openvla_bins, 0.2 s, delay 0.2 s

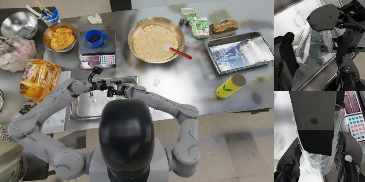R -177 -38 1144, -79 -25 56, 16 -97 -19, 51. L -197 -36 1108, 65 -4 76, 75 24 -62, 58. Camera 1209, -2 -36 -93

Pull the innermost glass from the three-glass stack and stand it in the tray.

128 128 128 128 128 128 22 127 127 128 128 128 127 22
